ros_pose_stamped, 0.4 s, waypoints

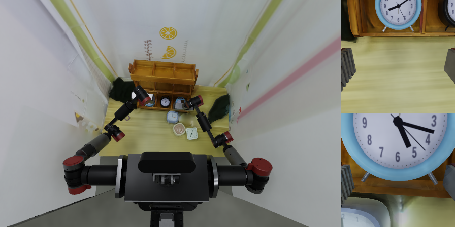R 479 -97 53, 28 9 -96, -5 -99 -11, 70. L 474 160 184, 16 -2 -99, -9 -100 0, 70. Camera 28 -3 1267, 32 -1 -95, 0 -100 1
right_pose: {position: {x: 0.4788, y: -0.0968, z: 0.0526}, orientation: {x: -0.989, y: 0.032, z: -0.138, w: 0.051}}
right_gripper: {position: 0.0700}
left_pose: {position: {x: 0.4735, y: 0.1597, z: 0.1841}, orientation: {x: 0.996, y: -0.045, z: 0.079, w: 0.004}}
left_gripper: {position: 0.0700}

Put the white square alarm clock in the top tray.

right_pose: {position: {x: 0.4184, y: -0.1027, z: 0.1878}, orientation: {x: -0.966, y: 0.147, z: -0.174, w: 0.125}}
left_pose: {position: {x: 0.4735, y: 0.1597, z: 0.1840}, orientation: {x: 0.996, y: -0.045, z: 0.079, w: 0.004}}
